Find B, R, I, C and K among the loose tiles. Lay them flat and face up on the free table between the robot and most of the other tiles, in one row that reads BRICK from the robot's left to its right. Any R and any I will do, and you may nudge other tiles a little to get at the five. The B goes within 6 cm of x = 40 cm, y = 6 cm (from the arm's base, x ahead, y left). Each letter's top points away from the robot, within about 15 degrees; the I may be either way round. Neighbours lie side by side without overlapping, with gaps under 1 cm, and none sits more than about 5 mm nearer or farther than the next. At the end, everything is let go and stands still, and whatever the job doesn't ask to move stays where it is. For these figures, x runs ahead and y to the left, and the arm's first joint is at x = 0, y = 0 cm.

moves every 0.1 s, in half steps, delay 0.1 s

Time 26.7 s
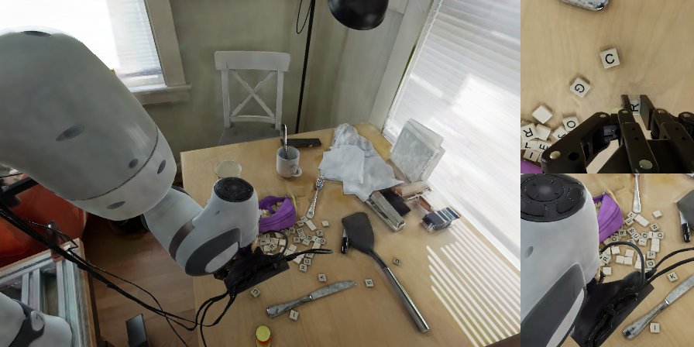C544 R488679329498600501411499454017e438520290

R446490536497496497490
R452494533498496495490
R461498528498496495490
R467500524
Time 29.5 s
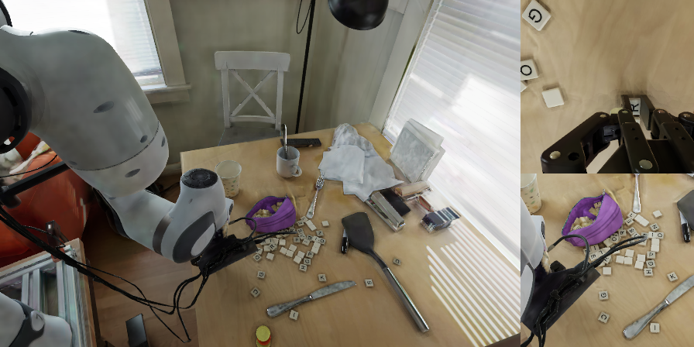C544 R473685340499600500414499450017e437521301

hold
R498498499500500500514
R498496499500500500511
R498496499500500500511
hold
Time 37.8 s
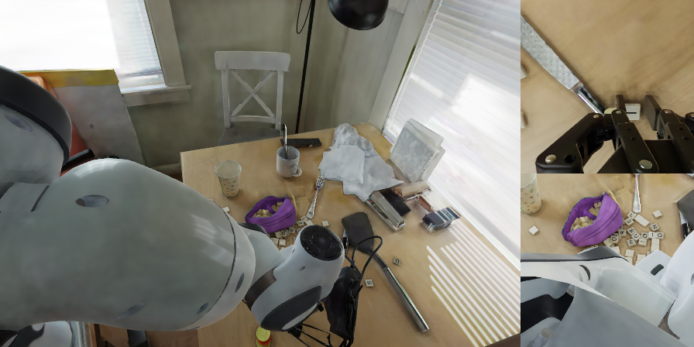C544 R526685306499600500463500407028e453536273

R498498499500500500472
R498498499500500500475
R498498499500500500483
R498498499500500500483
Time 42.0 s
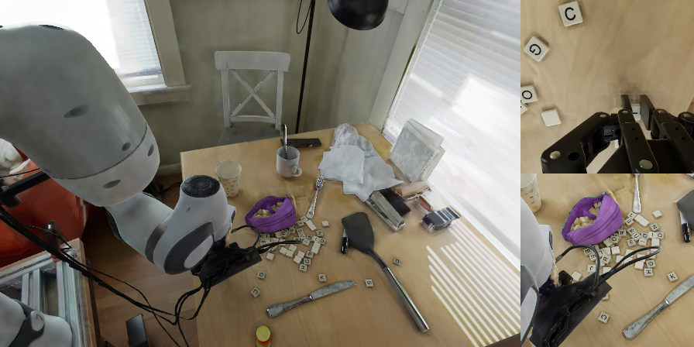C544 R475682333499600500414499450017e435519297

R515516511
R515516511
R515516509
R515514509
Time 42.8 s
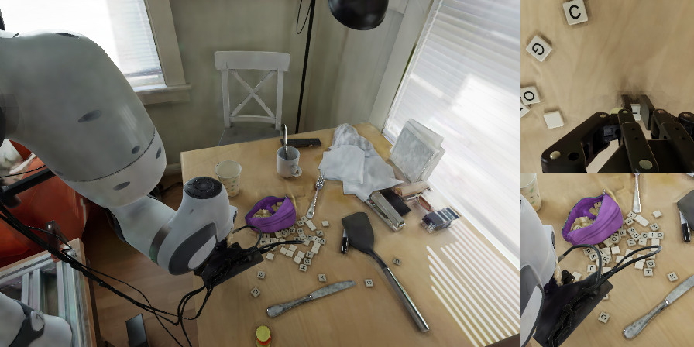C544 R476684334499600500414499449017e437520298

hold
hold
hold
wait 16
R499498497498500499514
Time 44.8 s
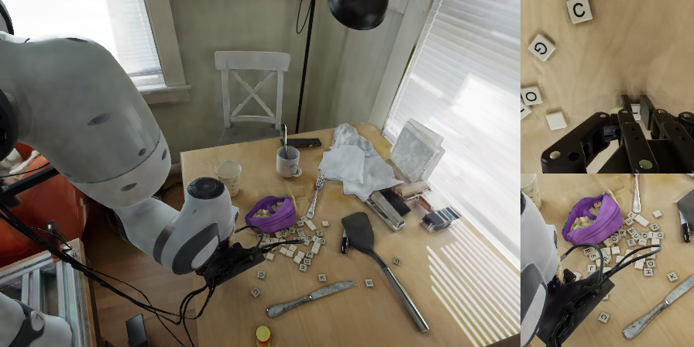C544 R477685334499600500414499449017e438521298

R498500499498500499511
R500500500501500498511
hold
R501490498
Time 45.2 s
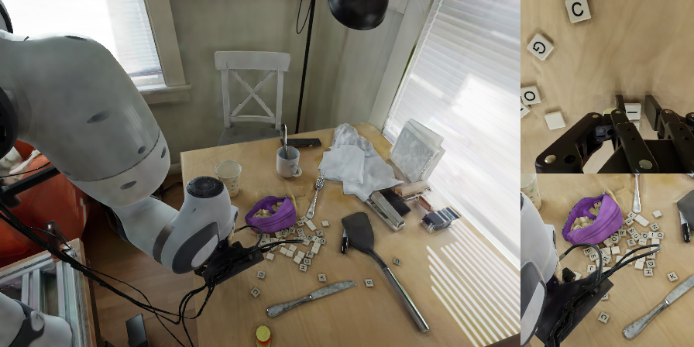C544 R476685334499600499414499449029e438521298

R503480499
R511468501501504498505
R518458499502508501505
R536460499502514501500
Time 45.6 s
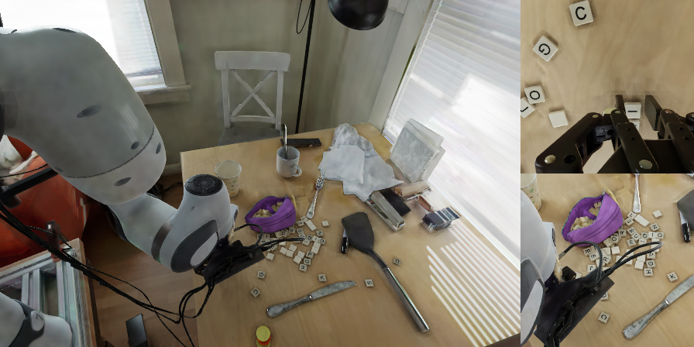C544 R477682334501600499414500449031e436520298

R552466498501516503500
R575480495501516503500
R591492498503516503500
R573502503505512504500
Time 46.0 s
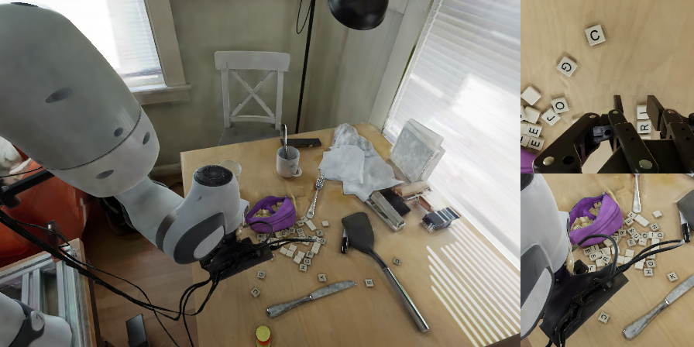C544 R484676332502600498409501458033e434517295

R576510507505510504500
R581518511506510507500
R578520512506508507500
R589522513506510505500
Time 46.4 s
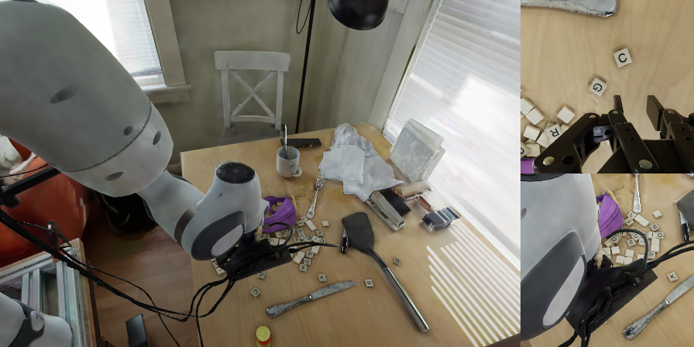C544 R495674331502600497406501465033e436519294

R593524513508510506500
R592524512508510506500
R599526511507510508500
R601526510507510508500
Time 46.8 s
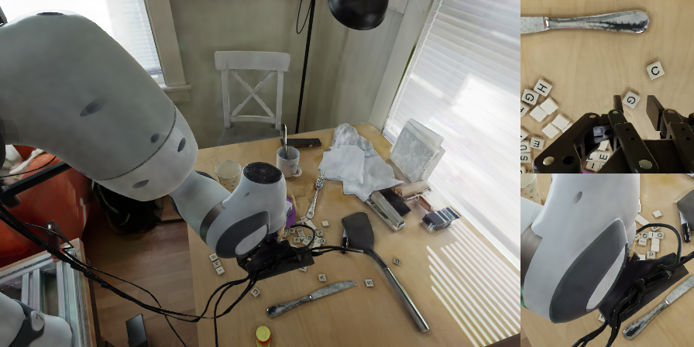C544 R507674331503600497404502471033e440522293

R598526512507510508500
R601526511508510506500
R602528512508512506500
R590528511508510506500
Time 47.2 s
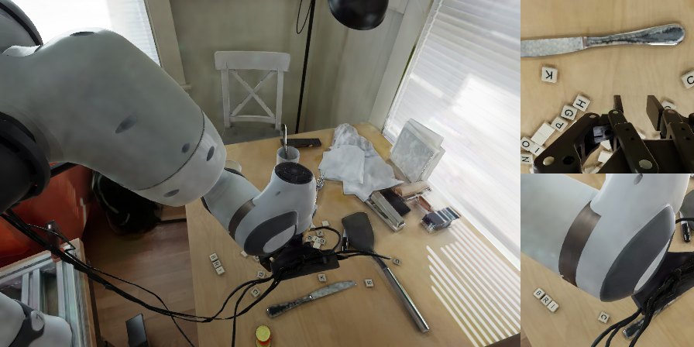C544 R521674330502600497403502478033e446527293

R593530508508512506500
R596530507508512506500
R578530508508510506500
R574534508506512505500
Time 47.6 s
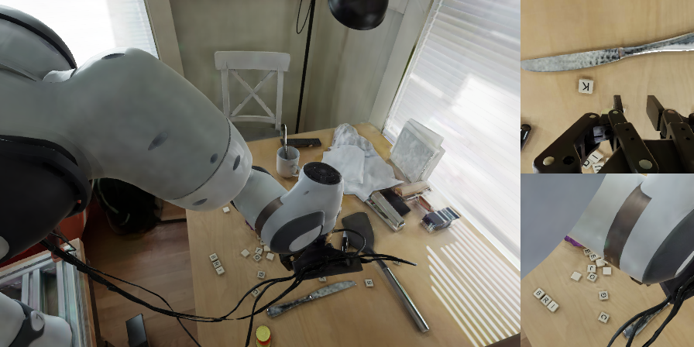C544 R533674330502600497401502484033e450533293

R565536508506512505500
R555536510506512505500
R548540511506512505500
R541542512506512505500
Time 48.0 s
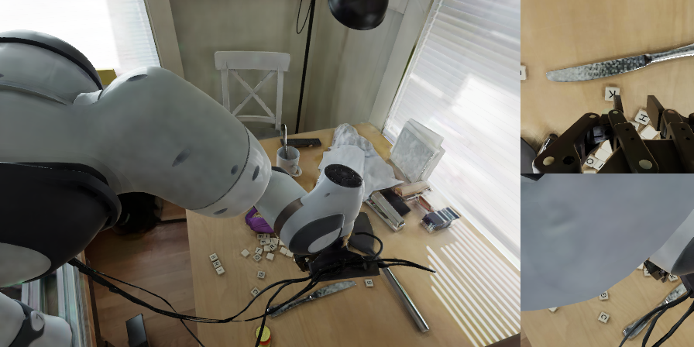C544 R541674329502600497401502489033e454538293

R530540512506510505500
R521544512506508505500
R512546512506506505500
R508544510505504504500
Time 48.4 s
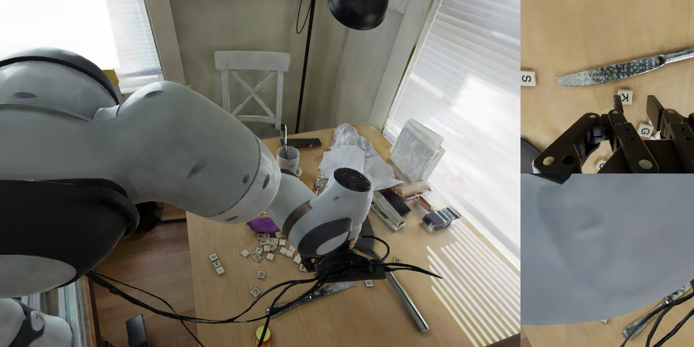C544 R545677329502600498400502492033e456541293

R507544510505504504500
R508542510505504504500
R508540510505504504500
R508538510505504503500
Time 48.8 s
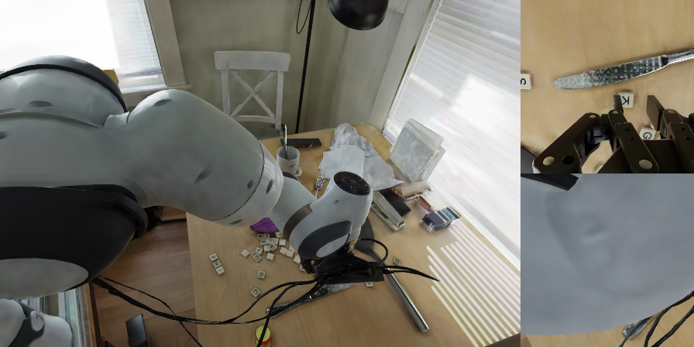C544 R545679330501600497400501493033e457543294

R507536510505504503500
R507534508505502503500
R509534509505502503500
R509532509505502503500
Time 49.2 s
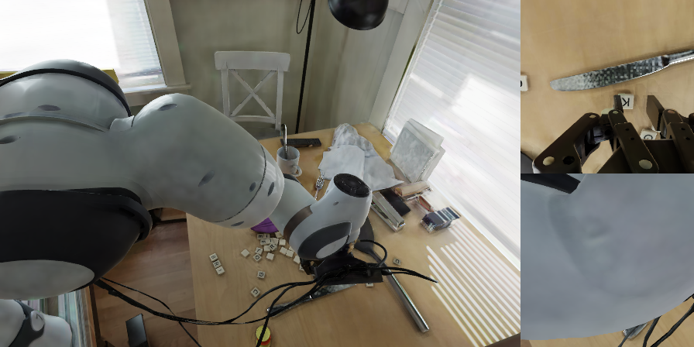C544 R544681330501600497400500493033e458544294

R509532509505502503500
R509530509505502503500
R509528509505502503500
R509528509505502503500
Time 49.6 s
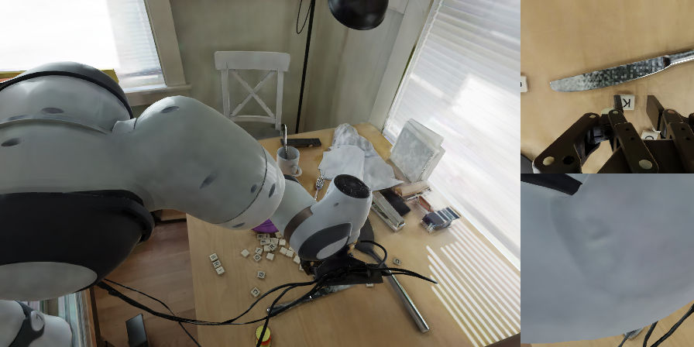C544 R545681330500600497400500493033e458545294

R509528509505502503500
R507526508
R506518507
R505510504
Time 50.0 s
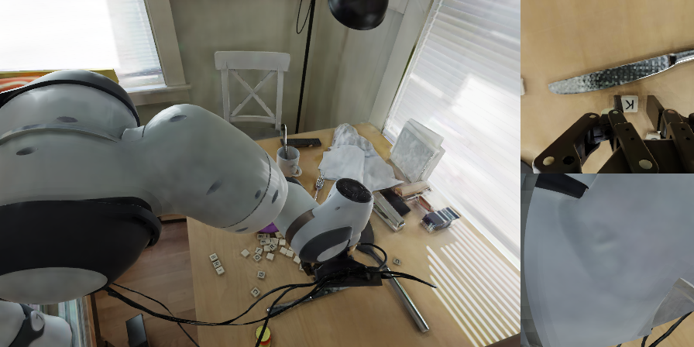C544 R545684330499600499400499495033e459547294

R504500502
R500500500500500500500
R500500500
hold
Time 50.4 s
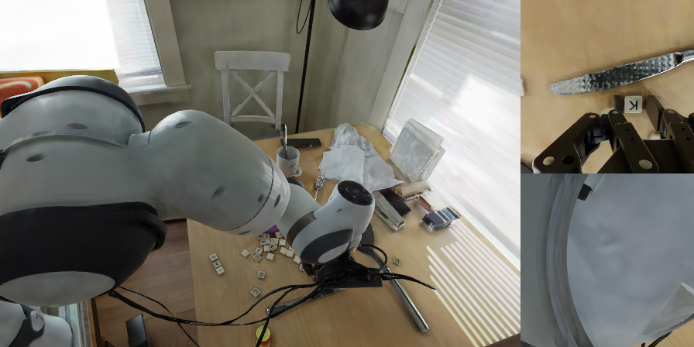C544 R546685331499600499400499496033e460548294

hold
R496500498
R496500498
R496500498
R496498498
R496498498
R496498498500500500467
R496498498500500500467
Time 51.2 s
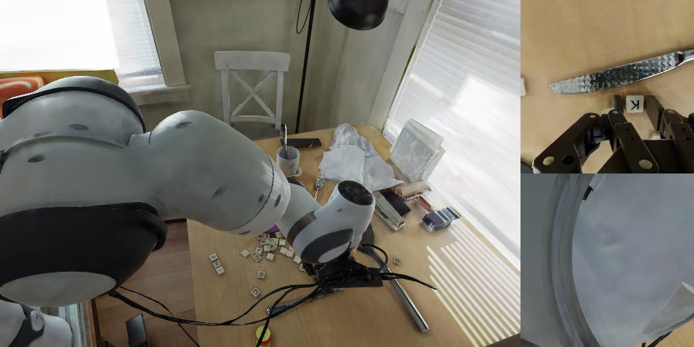C544 R546685331499600499400499496032e460548294

R496498498500500500470
R496498498500500500481
R496498498500500500483
R496498498500500500483
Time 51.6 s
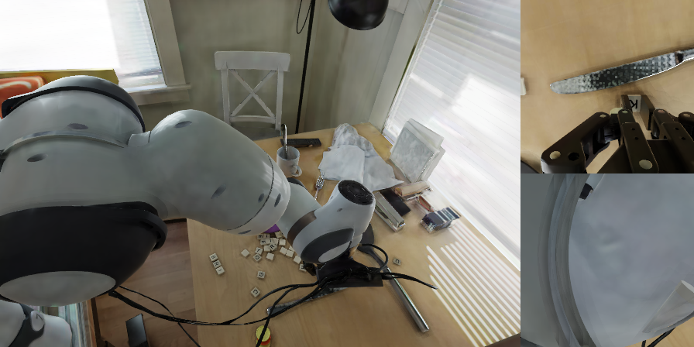C544 R546685331499600499400499496017e460548294

R496498498500500500483
R496498498
R496498498
R496498498
R496498498
R496488498
R496478498
R486466498500508500490
R478454496500516500490
R456452495500532500490
R437454493501544498490
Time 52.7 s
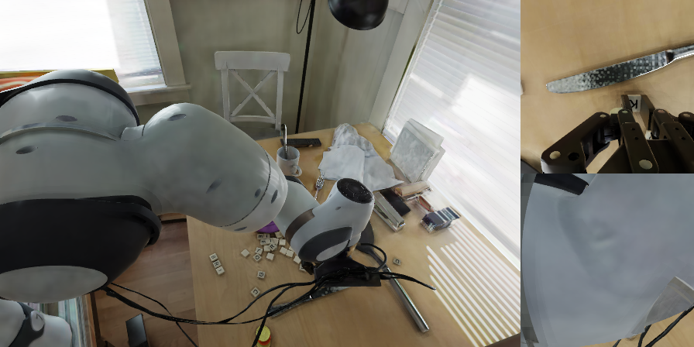C544 R544683331499600500400499499017e458545294

R417464493499548497490
R407472492499550497490
R420478496499540497490
R418480495500538496490
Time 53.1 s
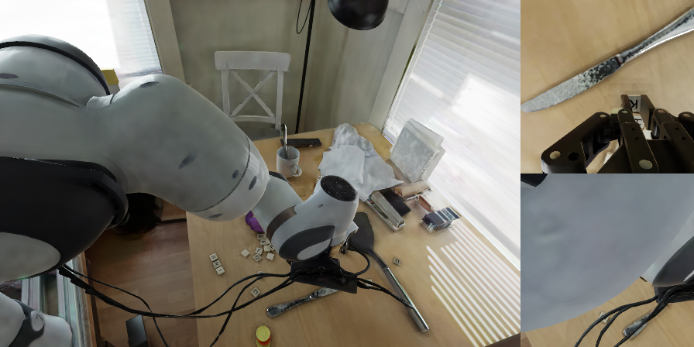C544 R533680329497600500402497521017e453538294

R418480495500538496490
R418482495500536496490
R413480497498538495490
R410480498498538495490
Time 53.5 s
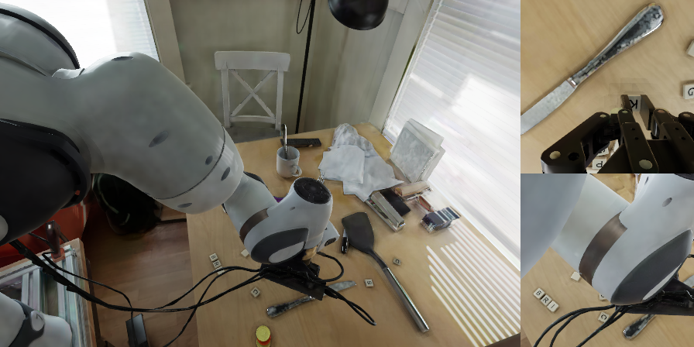C544 R522680328497600500406497535017e449532295

R410478498500538496490
R408478499501538494490
R409478497501540494490
R415478498500536496490
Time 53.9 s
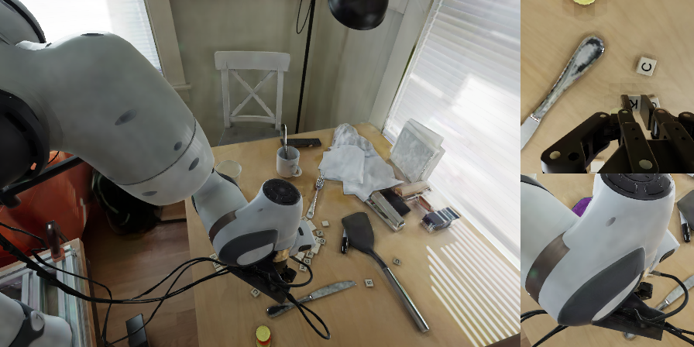C544 R506680327497600500415498553017e442525297

R414480500500540496490
R416480501500542496490
R433480502501536494490
R438484504501536494490
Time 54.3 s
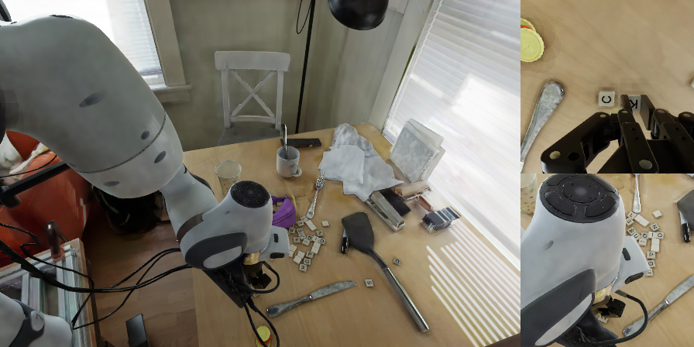C544 R493680326497600499427498568017e437520299

R447488504501538494490
R455492506501536494490
R468498507500532496490
R478502510500526496490
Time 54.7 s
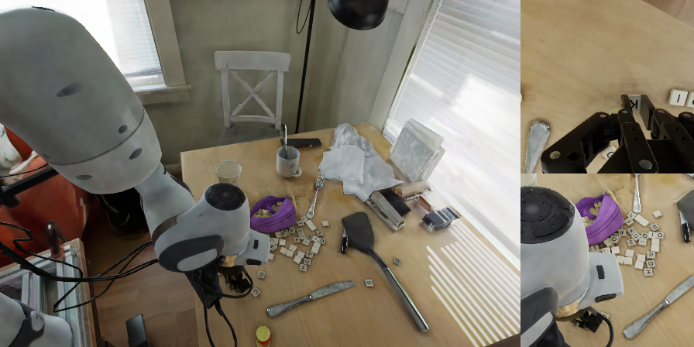C544 R483680325497600499440499580017e433518300

R487504509502522496490
R497502512503516495490
R503504512503510495490
R509508513502506496490
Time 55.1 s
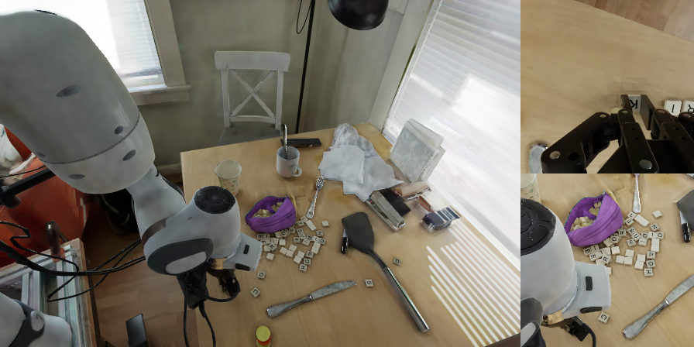C544 R479681324498600499448499585017e432518301

R511512514
R512514517
R514514517
R516514518
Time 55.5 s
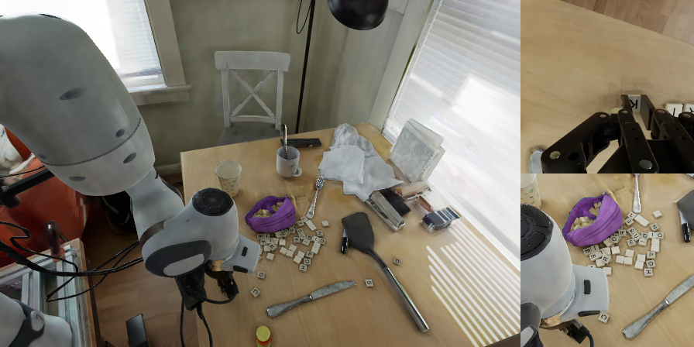C544 R479682324498600499448499586017e433518301

R516512518
R518510517
R518510517
R520508518
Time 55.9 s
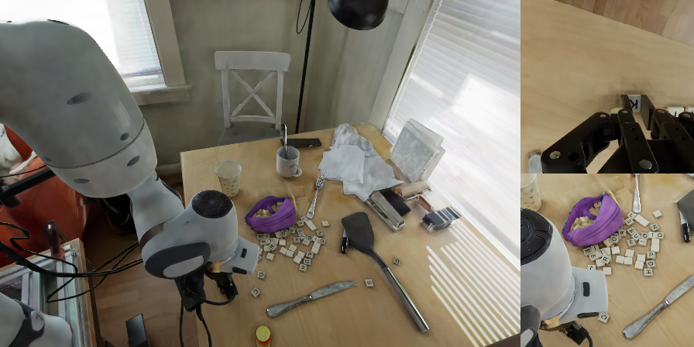C544 R478683323497600499448499586017e434519302

R519508520
R519506520
R519506520
R519504520
R519504520
R518504517
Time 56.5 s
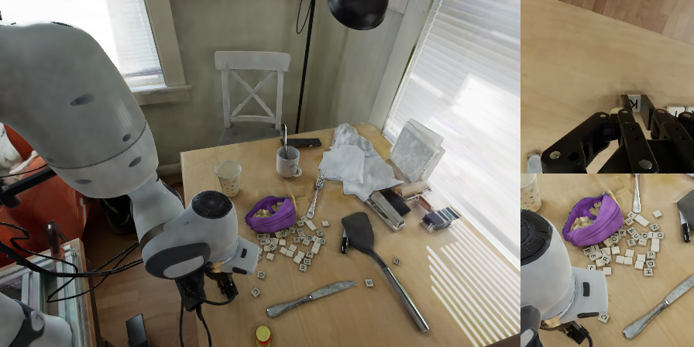C544 R479684324498600500449499586017e434519302

R513506510
R508504506
hold
hold
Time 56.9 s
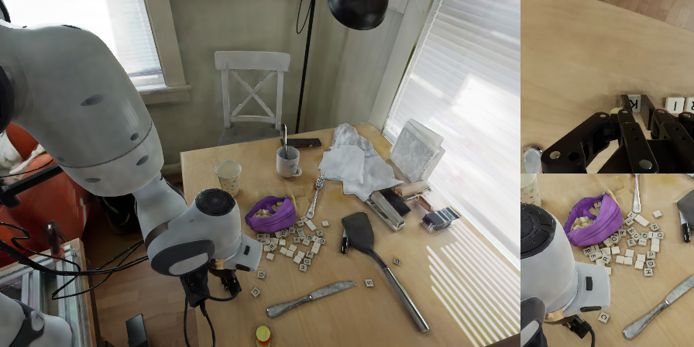C544 R481685326499600500450499586017e435520303

hold
hold
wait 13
R498498499500500500514
R499500497500500500511
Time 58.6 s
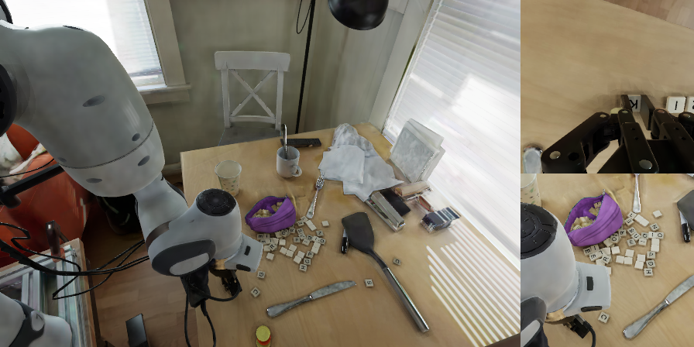C544 R481685326499600500450499586017e435520303

R499500497500500500511
R499500497
R499490497
R499480497
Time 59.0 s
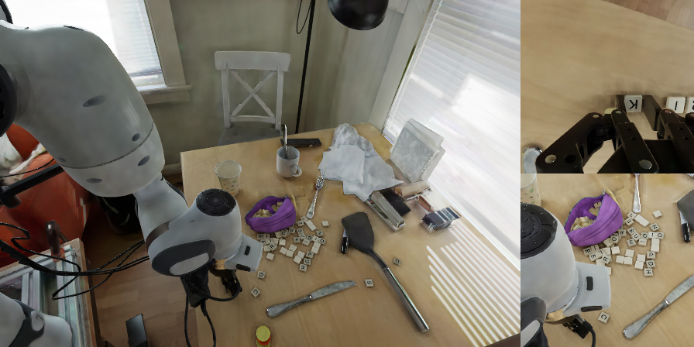C544 R481685326499600500449499586028e435520303

R511466494500494500505
R522454490500490500505
R543456483499480502500
R562460476499472502500
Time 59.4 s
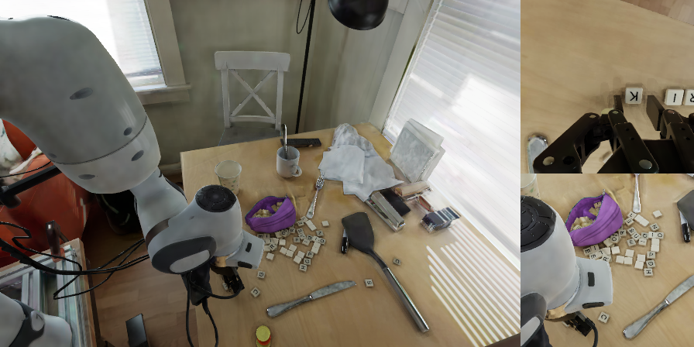C544 R483681326500600500448500585033e433519302

R575476475498468504500
R576492478500468504500
R561504487500472504500
R552516493500476504500
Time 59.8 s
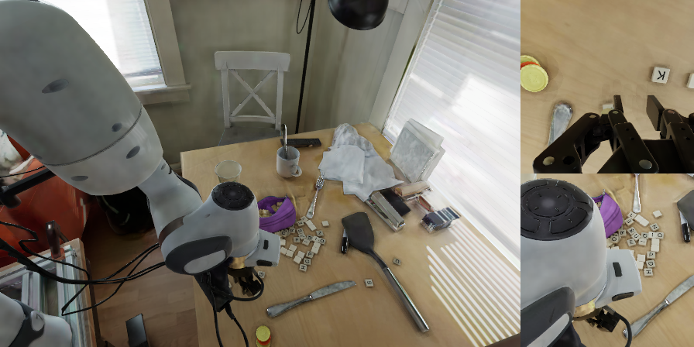C544 R492676322502600500437501578033e433517298

R543526498500478504500
R532528502501482507500
R522532504501488507500
R515532505501492507500
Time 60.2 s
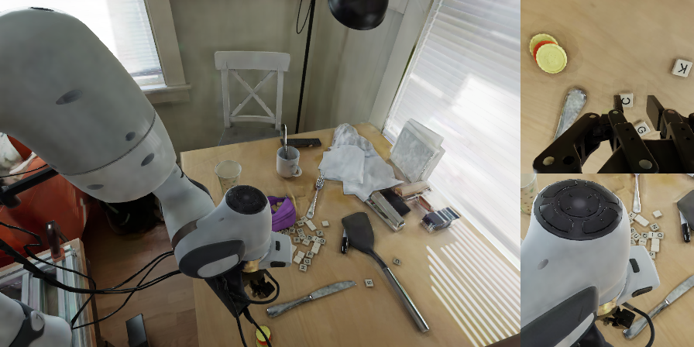C544 R498677320502600499431502573033e436519297

R511530505502492505500
R509530504500494504500
R509528504501494503500
R511526505501494503500
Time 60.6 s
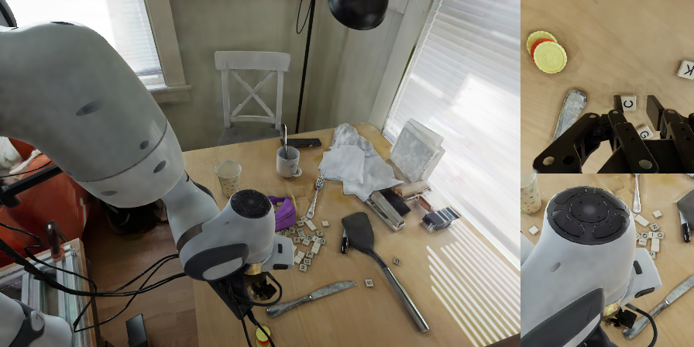C544 R498680320500600499430501572033e438521297

R511524505
R513522506
R513522506
R514520504
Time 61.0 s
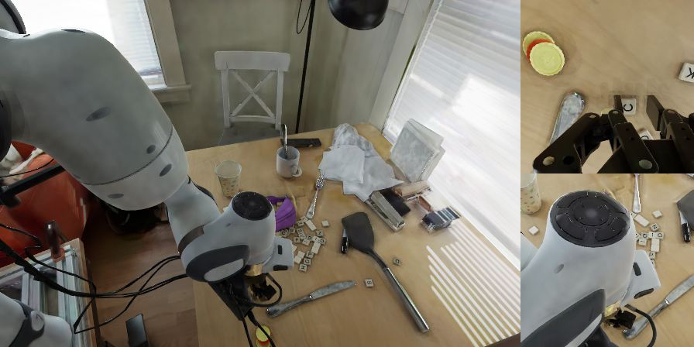C544 R498682320500600499430501571033e439522298

R514520504
R514518504
R514516504
R514514504
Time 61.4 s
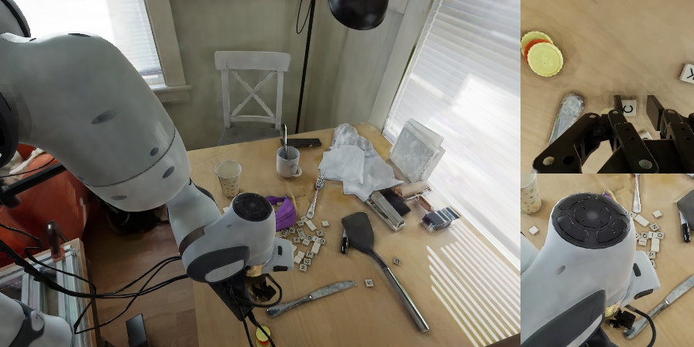C544 R497683320499600499430500571033e440523298

R514514504
R512512503
R510510502
R506506501
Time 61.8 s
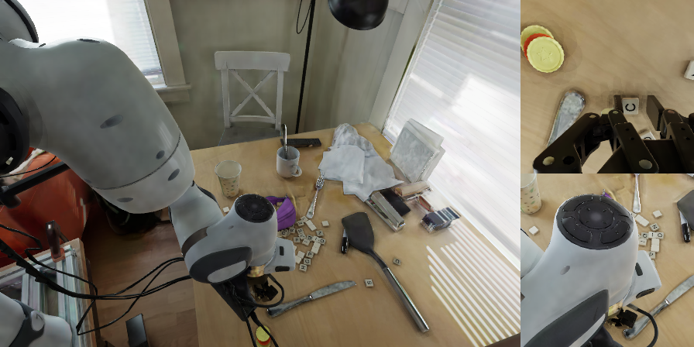C544 R499684321500600499429500570033e441524298

hold
hold
R497496503
R496496505
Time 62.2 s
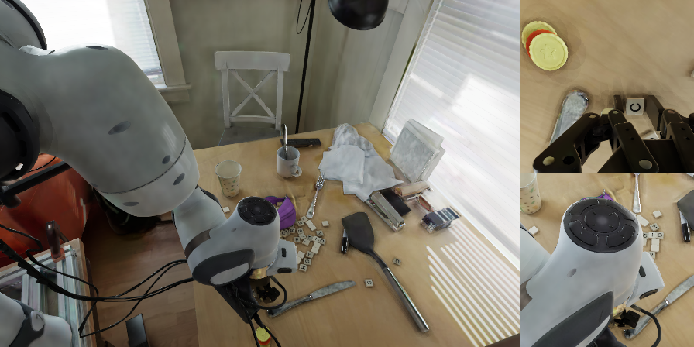C544 R500685321500600499428500570033e442525298

R497496503
R497496501
R498496499
R496496498
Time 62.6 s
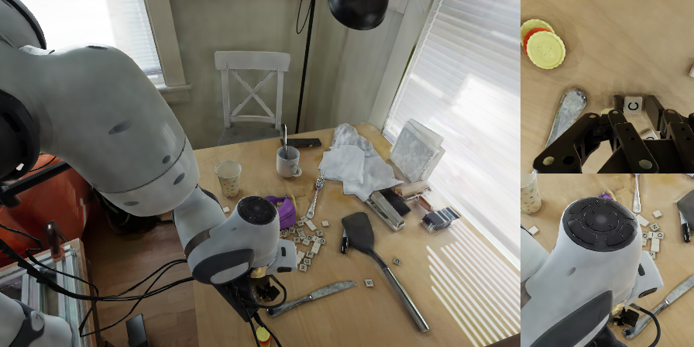C544 R500685321500600500428500570033e442525298

R496496498
R497496501
R497496501
R497496501
R496496498
R496496498
R496496498
R496498498
R496498498
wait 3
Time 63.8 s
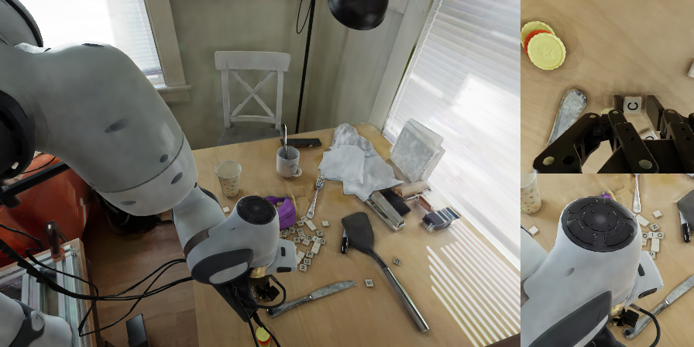C544 R499684321500600500429500570033e442524298

hold
hold
R500502500500500500467
R500502500500500500467
R500502500500500500470
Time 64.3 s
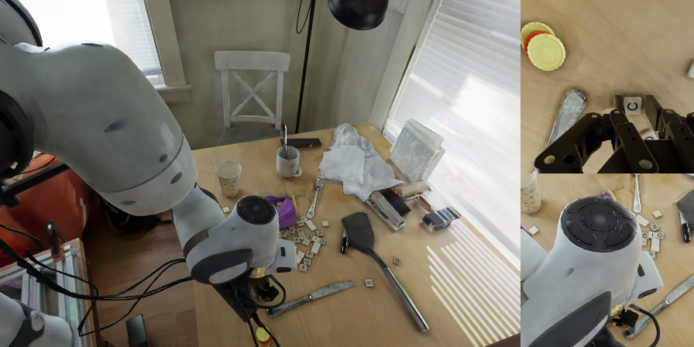C544 R499684321499600500429500570025e442524298

R500500500500500500481
R500500500500500500483
R500500500500500500483
R500500500500500500483
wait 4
R500490500
R500480500
R497468503500492500490
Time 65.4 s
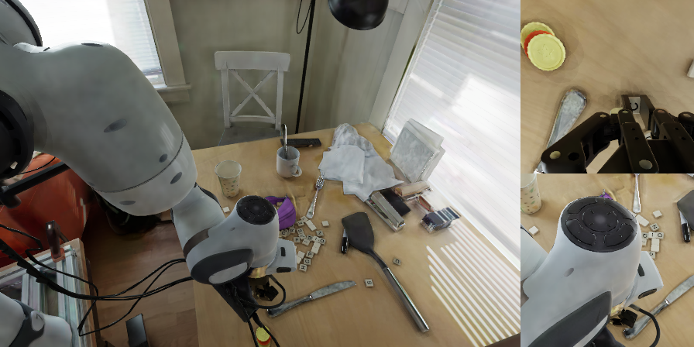C544 R499684321500600500429500570017e441524298

R492458503499482502490
R483460503499466502490
R479464503499456502490
R470476504499448502490
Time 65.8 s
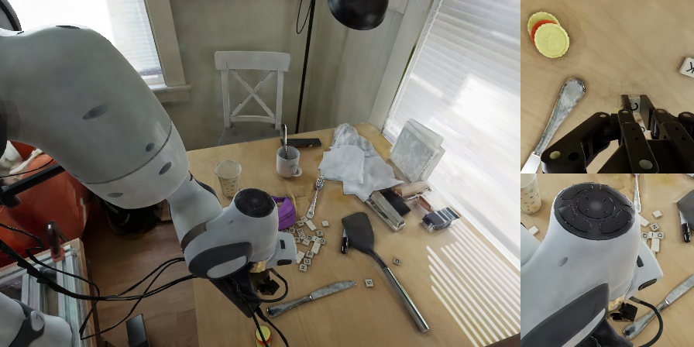C544 R499680322500600501422500563017e439521297

R465486504497444501490
R463494505497442501490
R461496508497442501490
R462496511498442499490
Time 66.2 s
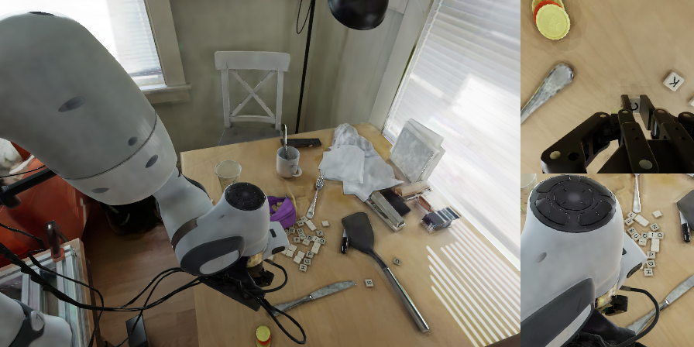C544 R494678324499600501409499540017e436519295

R461496513498442499490
R463494514499442497490
R463494514499442497490
R465494514500440496490
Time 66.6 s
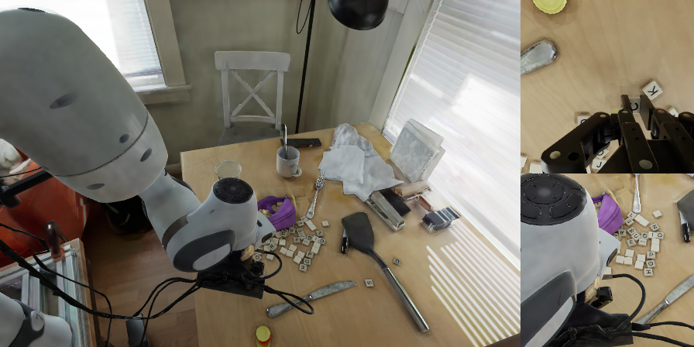C544 R487678326498600499401498513017e434518295

R466494515502440496490
R469496514502442496490
R472496513502442496490
R477500511502442496490
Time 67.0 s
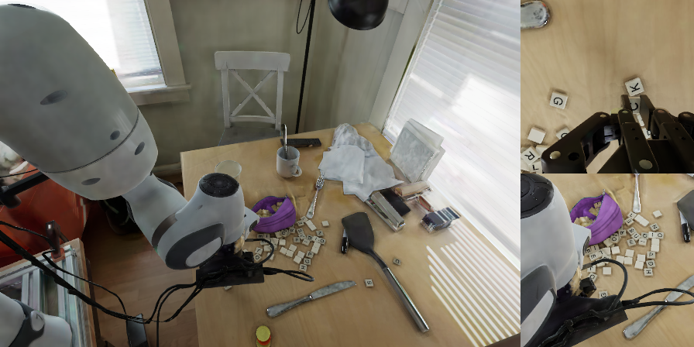C544 R481678329498600499401498484017e433517295

R480504510502442496490
R487512509502448496490
R492518507502458496490
R499518506503470497490
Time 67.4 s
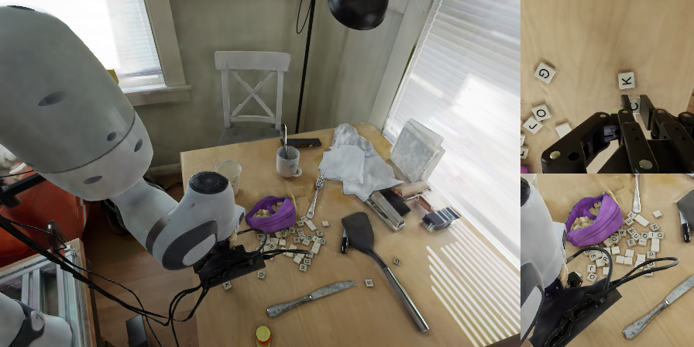C544 R478678330498600498409498459017e433517295

R504522506503482497490
R506526505503490497490
R507528503503494497490
R509528504
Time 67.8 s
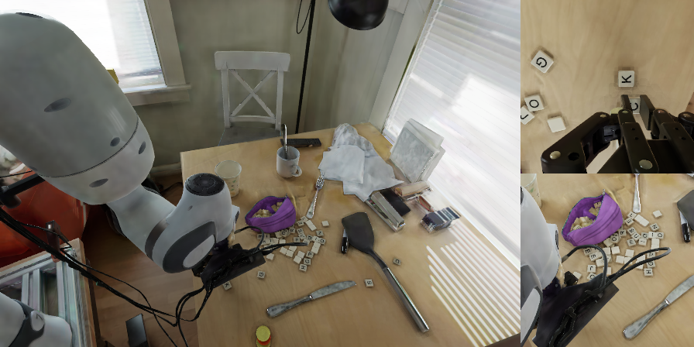C544 R477680330499600499413498451017e434517295

R507524508
R509522509
R510520511
R513518510
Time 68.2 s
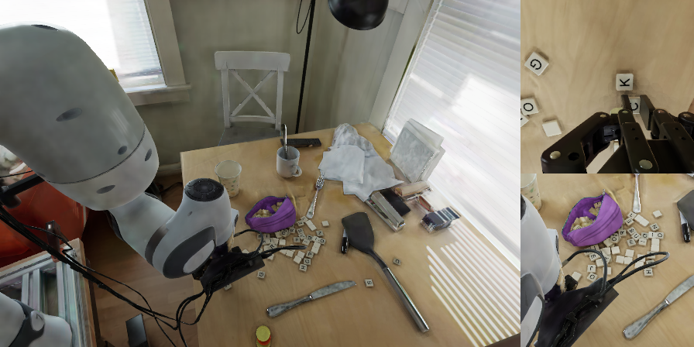C544 R476682329499600499413498451017e435519295

R513516510
R513516510
R515516511
R515514511
